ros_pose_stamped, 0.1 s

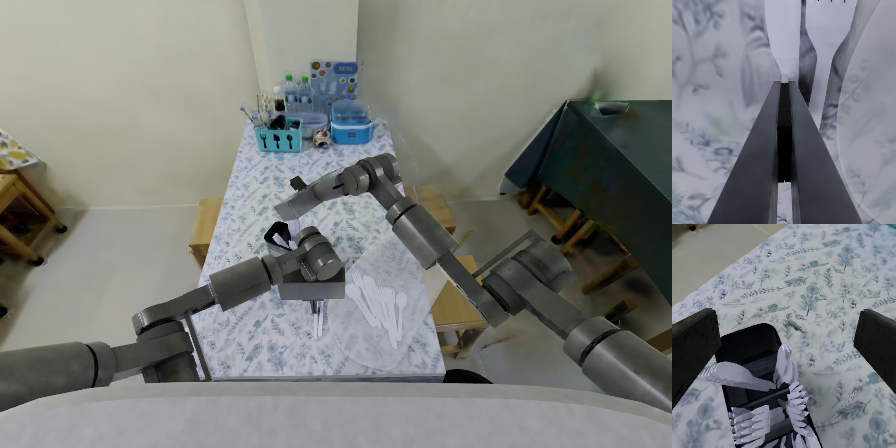R 679 124 247, 51 50 -70, 70 -71 0, 79. L 477 62 23, -1 1 -100, 4 -100 -1, 0. Base. Head 0 49. Camera 61 2 868, 66 0 -76, 0 -100 0
right_pose: {position: {x: 0.6786, y: 0.1240, z: 0.2474}, orientation: {x: -0.853, y: -0.349, z: -0.360, w: 0.146}}
right_gripper: {position: 0.0789}
left_pose: {position: {x: 0.4769, y: 0.0622, z: 0.0226}, orientation: {x: -1.000, y: -0.018, z: 0.005, w: 0.003}}
left_gripper: {position: 0.0000}
base: {forward: 0.0000, left: 0.0000, turn_left: 0.000}
head: {pan: 0.000, tilt: 0.849}

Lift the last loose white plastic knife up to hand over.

right_pose: {position: {x: 0.6784, y: 0.1241, z: 0.2472}, orientation: {x: -0.853, y: -0.349, z: -0.360, w: 0.146}}
right_gripper: {position: 0.0801}
left_pose: {position: {x: 0.4779, y: 0.0640, z: 0.0182}, orientation: {x: -1.000, y: -0.018, z: 0.005, w: 0.004}}
head: {pan: 0.000, tilt: 0.847}
